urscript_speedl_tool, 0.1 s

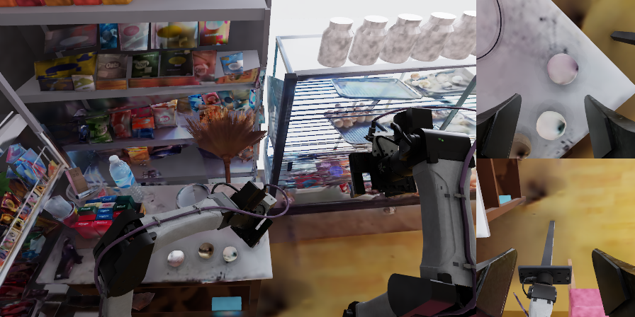R 339 521 382, -1 89 45, 100 1 1, 87. L 21 753 389, 35 88 32, 67 0 -75, 74. Camera 825, -1 71 70, 100 1 0

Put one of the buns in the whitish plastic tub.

speedl(in_tool([0.000, 0.000, 0.000, 0.00, 0.00, 0.00]), a=5) # right
rq_move(0) # right
speedl(in_tool([0.011, 0.013, 0.021, -0.02, 0.00, 0.05]), a=5) # left
rq_move(41) # left
